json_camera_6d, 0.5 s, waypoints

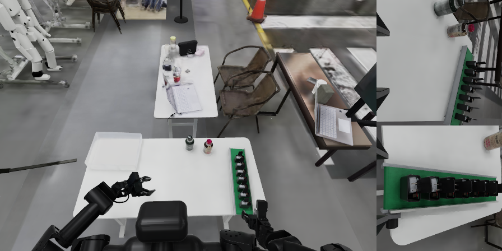R 339 475 1092, 1 -1 100, 100 6 -1, 72. L -209 343 1159, 77 6 63, 40 72 -56, 69. Camera 1307, 3 -62 -78
{"right": {"position": [0.339, 0.475, 1.092], "rotation": [0.057, -0.998, -0.015, 0.998, 0.057, -0.006], "gripper": 0.072}, "left": {"position": [-0.209, 0.343, 1.159], "rotation": [0.491, -0.688, -0.534, 0.404, 0.723, -0.560], "gripper": 0.069}}

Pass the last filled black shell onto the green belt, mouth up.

{"right": {"position": [0.341, 0.479, 1.073], "rotation": [0.059, -0.998, -0.013, 0.998, 0.059, -0.009], "gripper": 0.073}, "left": {"position": [-0.209, 0.343, 1.159], "rotation": [0.493, -0.687, -0.534, 0.403, 0.724, -0.560], "gripper": 0.070}}
